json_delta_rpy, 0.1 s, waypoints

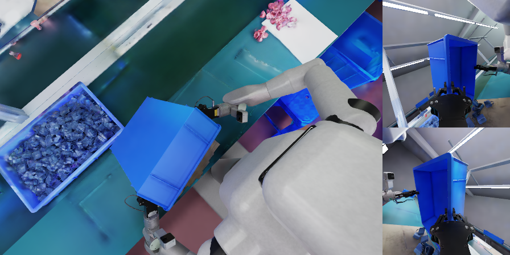R 311 -3 239, 29 79 53, 67 -57 48, 15. L 244 274 248, 58 -61 54, -37 -79 -49, 15. Camera 203 108 912, 13 -12 -98, -70 -72 0

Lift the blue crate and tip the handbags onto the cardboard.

{"right": {"position": {"x": -3.1, "y": 0.5, "z": 15.8}, "rotation": {"roll": 0.7, "pitch": -1.5, "yaw": 0.5}, "grip": 0.00}, "left": {"position": {"x": -0.8, "y": -0.8, "z": 13.9}, "rotation": {"roll": -0.5, "pitch": -0.9, "yaw": -0.1}, "grip": 0.00}}
